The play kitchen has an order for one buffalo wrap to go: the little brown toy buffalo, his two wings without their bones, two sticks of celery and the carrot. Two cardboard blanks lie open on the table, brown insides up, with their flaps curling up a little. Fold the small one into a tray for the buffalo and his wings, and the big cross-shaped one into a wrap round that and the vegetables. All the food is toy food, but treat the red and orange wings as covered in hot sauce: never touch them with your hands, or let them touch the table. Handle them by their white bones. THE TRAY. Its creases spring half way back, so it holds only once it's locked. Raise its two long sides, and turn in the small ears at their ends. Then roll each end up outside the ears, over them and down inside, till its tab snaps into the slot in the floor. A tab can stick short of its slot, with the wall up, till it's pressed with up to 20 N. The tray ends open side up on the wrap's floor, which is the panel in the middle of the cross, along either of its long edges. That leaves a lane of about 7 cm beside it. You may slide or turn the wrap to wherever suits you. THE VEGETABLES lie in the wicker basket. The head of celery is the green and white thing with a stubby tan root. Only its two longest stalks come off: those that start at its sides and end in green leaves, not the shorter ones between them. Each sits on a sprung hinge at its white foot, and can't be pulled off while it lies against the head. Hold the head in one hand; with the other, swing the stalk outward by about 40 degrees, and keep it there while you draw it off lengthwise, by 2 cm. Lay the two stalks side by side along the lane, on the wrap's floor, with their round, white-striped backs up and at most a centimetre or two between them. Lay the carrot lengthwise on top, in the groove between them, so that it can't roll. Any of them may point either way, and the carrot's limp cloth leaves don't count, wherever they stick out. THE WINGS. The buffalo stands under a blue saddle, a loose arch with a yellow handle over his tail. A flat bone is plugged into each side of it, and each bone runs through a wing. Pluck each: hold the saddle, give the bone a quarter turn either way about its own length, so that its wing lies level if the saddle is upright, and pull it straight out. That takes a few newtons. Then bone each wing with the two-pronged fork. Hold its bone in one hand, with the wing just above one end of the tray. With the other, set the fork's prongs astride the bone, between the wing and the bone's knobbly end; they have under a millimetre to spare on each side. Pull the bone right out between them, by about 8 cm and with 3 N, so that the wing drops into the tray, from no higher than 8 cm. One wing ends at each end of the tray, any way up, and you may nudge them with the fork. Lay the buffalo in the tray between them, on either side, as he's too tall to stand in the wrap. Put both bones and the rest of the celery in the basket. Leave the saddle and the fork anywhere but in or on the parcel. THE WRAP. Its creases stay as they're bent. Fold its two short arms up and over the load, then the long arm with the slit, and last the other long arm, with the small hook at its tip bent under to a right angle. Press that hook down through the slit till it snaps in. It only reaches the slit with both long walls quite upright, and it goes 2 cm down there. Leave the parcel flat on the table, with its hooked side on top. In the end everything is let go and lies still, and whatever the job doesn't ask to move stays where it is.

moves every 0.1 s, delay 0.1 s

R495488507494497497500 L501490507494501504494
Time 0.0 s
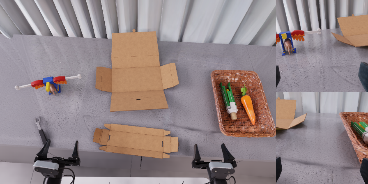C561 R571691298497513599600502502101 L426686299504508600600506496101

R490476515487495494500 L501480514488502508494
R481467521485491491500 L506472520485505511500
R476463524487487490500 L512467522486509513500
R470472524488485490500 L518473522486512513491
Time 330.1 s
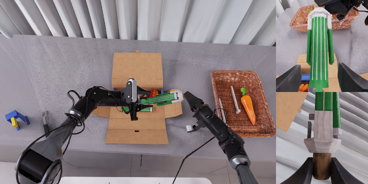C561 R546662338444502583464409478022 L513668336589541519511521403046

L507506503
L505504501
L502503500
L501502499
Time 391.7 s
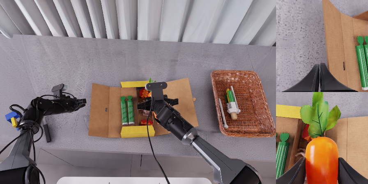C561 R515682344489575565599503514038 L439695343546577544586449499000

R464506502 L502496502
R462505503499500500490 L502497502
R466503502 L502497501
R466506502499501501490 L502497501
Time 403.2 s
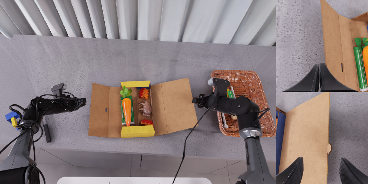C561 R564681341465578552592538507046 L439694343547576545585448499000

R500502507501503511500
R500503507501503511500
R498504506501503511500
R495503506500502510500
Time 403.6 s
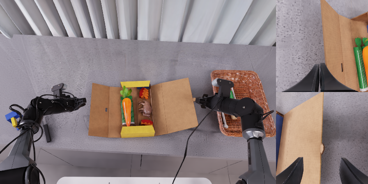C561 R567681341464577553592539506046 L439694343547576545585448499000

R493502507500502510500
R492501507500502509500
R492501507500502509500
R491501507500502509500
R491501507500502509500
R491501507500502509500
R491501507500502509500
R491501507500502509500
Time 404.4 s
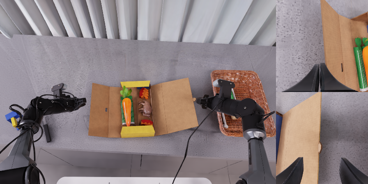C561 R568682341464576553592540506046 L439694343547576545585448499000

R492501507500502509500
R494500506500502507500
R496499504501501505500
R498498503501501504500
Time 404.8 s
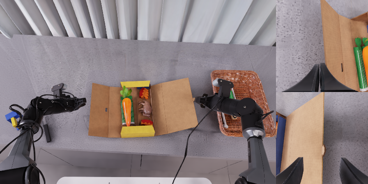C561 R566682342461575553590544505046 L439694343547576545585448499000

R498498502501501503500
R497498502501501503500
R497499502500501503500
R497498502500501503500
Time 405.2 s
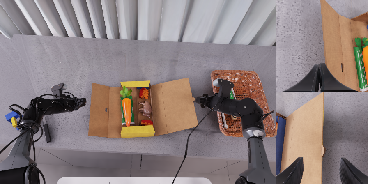C561 R566682342461574554590544505046 L439694343547576545585448499000

R497498502501501503500
R497498502501501503500
R497498502500501503500
R496497502500501503500
R496497502500501503500
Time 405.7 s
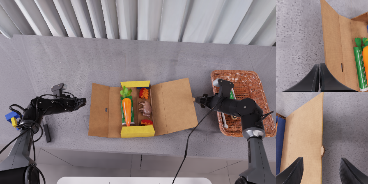C561 R567682342461574554590544504046 L439694343547576545585448499000

R496497502501500503500
R497497502501500503500
R496497502501500503500
R496497502501500503500
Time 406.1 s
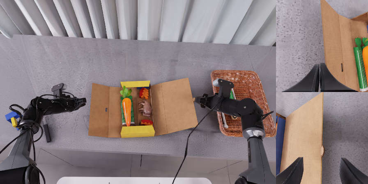C561 R567682342461574554590544504046 L439694343547576545585448499000

R497497502500501503500
R497497502500501503500
R496497502500501504500
R496497502501500503500
R496497502501500503500
R497497502500500503500
R496497502500501503500
R496497502500501503500
R496497502501501503500
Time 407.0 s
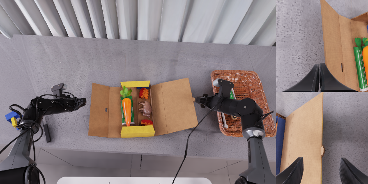C561 R567682342461574554590544504046 L439694343547576545585448499000

R497497502501500503500
R497497502501500503500
R496497502501500503500
R496497502500501503500
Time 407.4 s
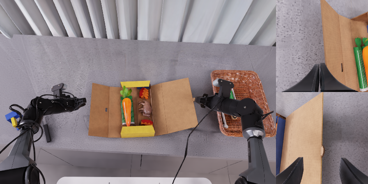C561 R567682342461574554590544504046 L439694343547576545585448499000

R496497502500501503500
R496497502500501504500
R497497502501500503500
R496497502501500503500
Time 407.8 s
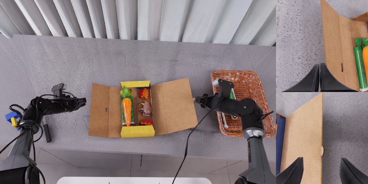C561 R567682342461574554590544504046 L439694343547576545585448499000

R496497502501500503500
R496497502500500503500
R496497502500500503500
R496497502500501503500
R496497502501501503500
R496497502501500503500
R494502506501501504500
R491507511501501504500
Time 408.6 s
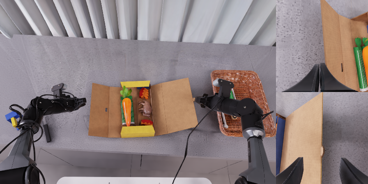C561 R567683343461574554590544504046 L439694343547576545585448499000

R490510513501501505491
R489510513500501505491
R489507511501500504495
R490503508501500504500
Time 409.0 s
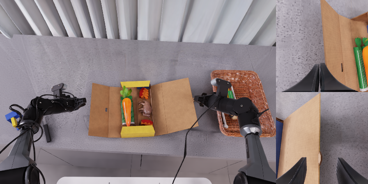C561 R566686346461574555589545503037 L439694343547576545585448499000

R491502507501500504500
R491502506501500504500
R490503507500500504500
R490504507500500503500
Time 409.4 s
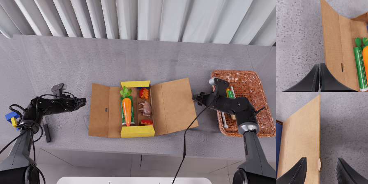C561 R565688348460573555589546503037 L439694343547576545585448499000

R491503506501500503500
R492499505501501503500
R493498503501501503500
R493497502501500504500
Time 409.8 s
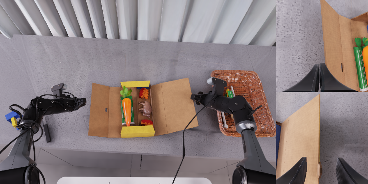C561 R564690349460573555589546503037 L439694343547576545585448499000

R494497501500500504500
R494498501500500503463
R495497500500500503463
R495497500500500503478
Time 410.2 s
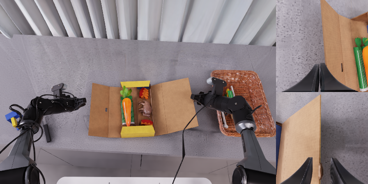C561 R564690350460573555588547503013 L439694343547576545585448499000

R495497500
R495497501500501503500
R495497500500501503500
R495497500500501503497
R495497500500501503497
R495497501500501503497
R495497500500501503497
R496497500500501503497
R496497500500501503497
R496497500500501503497
R496497501500501503497
R496497501500501503497
R496497500
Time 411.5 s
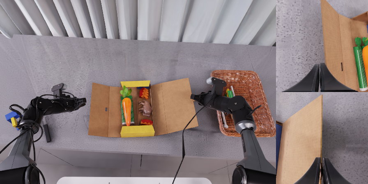C561 R563690350459573555588547503003 L439694343547576545585448499000

R496497500
R496498500
R497498500
R497498500
R497498500
R497497500
R497497500
R497498500
R497498500
R497498500
R497498500
R498498500
R498498500
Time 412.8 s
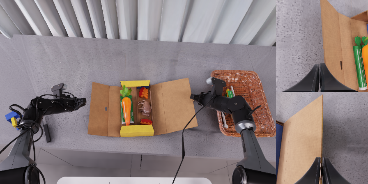C561 R563690350459572555588548503003 L439694343547576545585448499000

R499498500
R499498500
R499498500
R500498501501500493498
R501498502502501485498
R502497503503501479498
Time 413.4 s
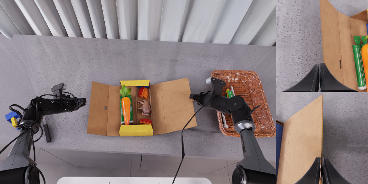C561 R562690350461573555589546502002 L439694343547576545585448499000

R504497504504501475498
R505496505504500475498
R505496505504500474498
R505496505504499474498
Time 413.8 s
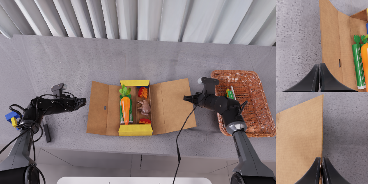C561 R561690349479580556597524502002 L439694343547576545585448499000

R506496505505499473498
R507496505504499473498
R507495506504498472498
R508495506504498471498
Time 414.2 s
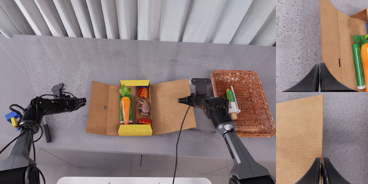C561 R561690349499583556600500502002 L439694343547576545585448499000

R510495506504498470498
R511494506503498469498
R512493507503498468498
R514492507503498467498
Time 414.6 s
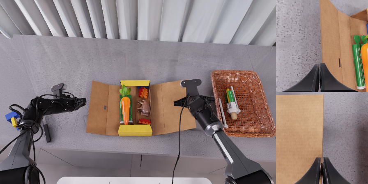C561 R560691348519580557597476501002 L439694343547576545585448499000

R515491506503499466498
R516490507503499473498
R516488507503498480498
R515488508503498486498
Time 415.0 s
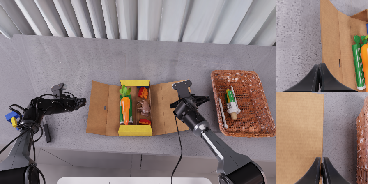C561 R560691348535575557590457502002 L439694343547576545585448499000

R514488508503498487498
R514488508503498487498
R514487508503498487498
R514487508503498488498
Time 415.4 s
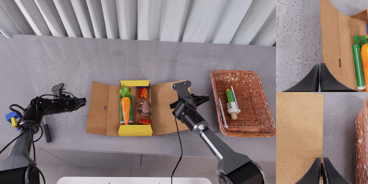C561 R560691348535574557590456502002 L439694343547576545585448499000

R514487508503497488498
R515487508503498488498
R514487508503498488498
R514487508503498488498
R515487508503498488498
R515487508503498488498
R514487508503498488498
R514487508503498488498
R515487508503498488498
R514487508503498488498
R514487508503498488498
R515487508503498488498
R514487508503498488498
R514487508503498488498
R514488508503498488498
R514487508503498488498
R514487508503498488498
R514487508503497488498
R515487508503498488517
R514487508503498488517
R514487508503498488512
R514487508503497488500
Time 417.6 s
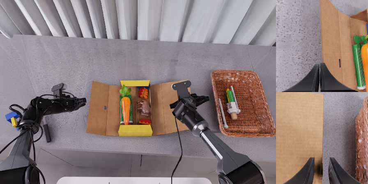C561 R560691348536574557590456501018 L439694343547576545585448499000

R514487508503497488500
R514487508503497488500
R509476508503498488500
R504465507504498488500
R508469504501499497500
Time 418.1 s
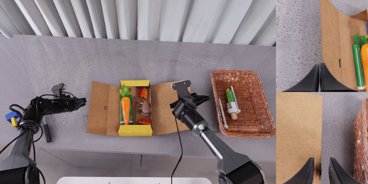C561 R560689349537573557589454502018 L439694343547576545585448499000

R514480501497499506500
R520488498495500513500
R523489498496500516500
R522489499499500517494
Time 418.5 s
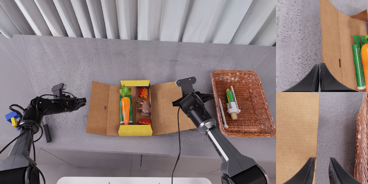C561 R561687346528582550594466503018 L439694343547576545585448499000

R522489500501499518494
R519492499502499519500
R517497498502499519500
R512505497502499518495
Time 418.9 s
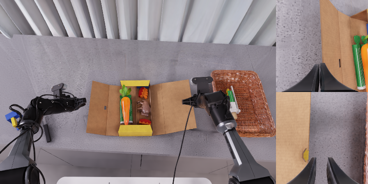C561 R566686343506588546600492501013 L439694343547576545585448499000

R509507498502499516495
R506507500503499513500
R505505501504499510493
R505504502504500508494
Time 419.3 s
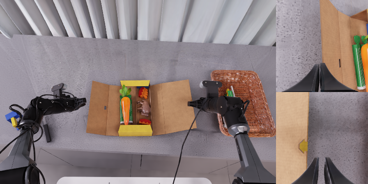C561 R568690340488589544599513500003 L439694343547576545585448499000

R505503502504500507500
R505503502504501507500
R505504502503501507500
R505502503503501505500
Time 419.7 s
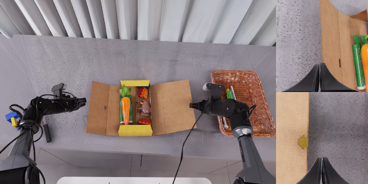C561 R568692339479587545597524500000 L439694343547576545585448499000

R505500504503501502500
R505499505503501500500
R505499505503501499500
R505499505503500499500
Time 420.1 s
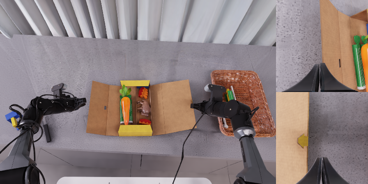C561 R567693339475586545596528499000 L439694343547576545585448499000

R505499504503500499500
R505499504503500499500
R505499504503501499500
R505498505503501499500
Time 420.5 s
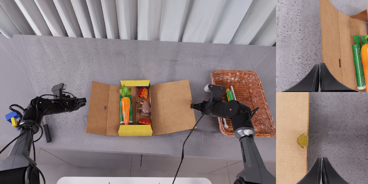C561 R567693339475586545596528500000 L439694343547576545585448499000

R505498505503501499500
R505498505503501499500
R505498505503501499500
R505498505
R505498504
R505498504
R504498503
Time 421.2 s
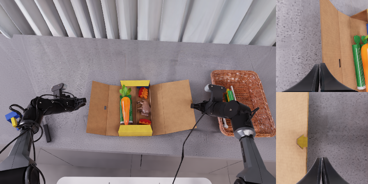C561 R568693339475585546596528499000 L439694343547576545585448499000

R504499503
R504499503
R503499502
R502499502
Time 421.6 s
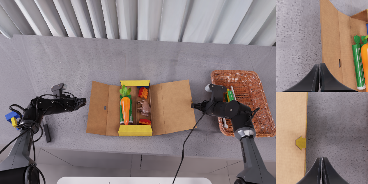C561 R568692339476585547596528499000 L439694343547576545585448499000

R502499502
R502499502
R502499502
R502499502
R501499502
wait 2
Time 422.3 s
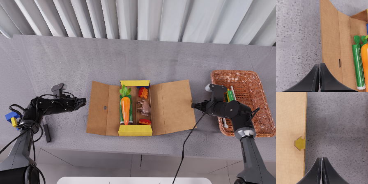C561 R569692340476585548596528499000 L439694343547576545585448499000

hold
R495511501498499503500 L499511504499501500500
R489522501496499506500 L497522508498502500500
R478514500497499509500 L503525509497503500500
R471502499498500510500 L509523510498502501500
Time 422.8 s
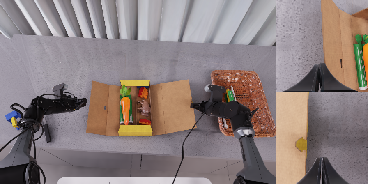C561 R567695340473584547595531499000 L439697344548576543585447499000

R467484499501500512500 L517509508
R466473498503501514500 L526498506501499501500
R466465497504501515500 L526486504503498500500
R461462497504501517500 L525477502504498500500
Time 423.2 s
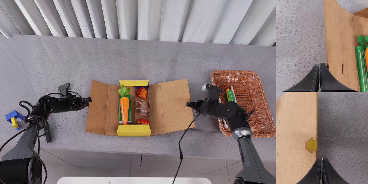C561 R560691340466580550591541498000 L443700347547577543585448500000

R457463496503500515500 L525471500505498501500
R455465495503499512500 L526470500505498501500
R454468495502499508500 L527472501505498501500
R455469496503500505500 L527473503505497501500
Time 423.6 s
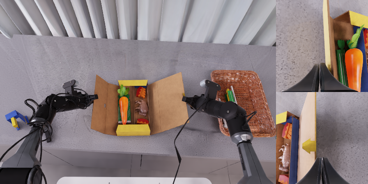C561 R550680341458571556585552498000 L452691347546575547585448500000

R456473497503501503500 L529475504506497501500
R457475498504501502500 L530476505506497502500
R456478499504501501500 L531478507507497502500
R456479500504501501500 L532479507507498501500
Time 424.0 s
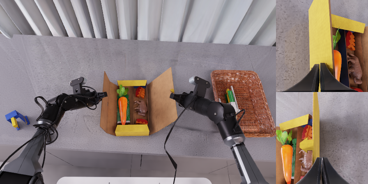C561 R537672340457569558584554499000 L462685346545574550585448500000

R455482501504501501500 L534481508507498501500
R455484503504501501500 L535483509508498500500
R472502510502499506500 L524489510507498498500
R490520515499498511500 L511494510506498496500
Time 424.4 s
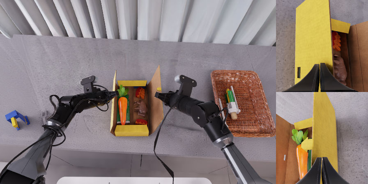C561 R523668339457568560584555499000 L473681346545573551585448500000

R500522516499498511500 L502495511506499496500
R505528516497497512500 L500497510505499495500
R506531515496496514500 L498500509504499494500
R505524512497496511500 L497501508504498496500
